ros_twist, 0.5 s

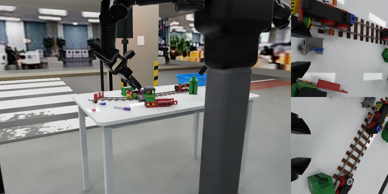R 325 -142 178, 50 34 -80, 61 -79 4, 46. L 432 260 100, 11 -69 -71, -99 -14 -2, 45. Camera -729 828 344, 86 -46 -23, -47 -88 0

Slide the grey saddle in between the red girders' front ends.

right_twist: {linear: {x: 0.000, y: 0.000, z: 0.000}, angular: {x: 0.00, y: 0.00, z: 0.00}}
right_gripper: {position: 0.046}
left_twist: {linear: {x: 0.005, y: -0.035, z: -0.041}, angular: {x: -0.02, y: 0.04, z: 0.02}}
left_gripper: {position: 0.026}
